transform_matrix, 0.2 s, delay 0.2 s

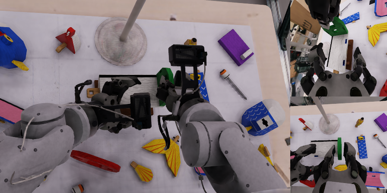R 384 -76 146, 71 2 -70, 2 -100 -2, 27. L 346 2 110, 39 -80 -45, -86 -14 -48, 89. Camera 147 199 852, 26 -28 -92, -8 -96 27
right matrix: 0.703 0.016 0.711 0.384 -0.001 -1.000 0.024 -0.076 0.711 -0.017 -0.703 0.146; gripper: 0.027
left matrix: -0.322 -0.864 0.387 0.346 -0.578 -0.145 -0.803 0.002 0.750 -0.482 -0.453 0.110; gripper: 0.089

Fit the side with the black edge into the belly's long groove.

right matrix: 0.704 0.017 0.710 0.379 0.001 -1.000 0.024 -0.076 0.710 -0.016 -0.704 0.150; gripper: 0.028
left matrix: -0.321 -0.852 0.414 0.345 -0.619 -0.142 -0.773 0.010 0.717 -0.504 -0.482 0.114; gripper: 0.049
